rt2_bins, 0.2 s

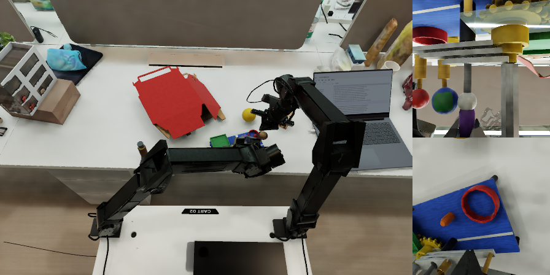R 339 -217 103, 3 33 -94, -10 -94 -33, 0. L 284 -146 128, 87 0 -48, 0 100 0, 12. Camera -177 4 869, 53 -1 -85, 0 -100 2

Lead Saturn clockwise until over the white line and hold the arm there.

0 128 128 128 128 128 128 255 129 129 131 127 126 129 255
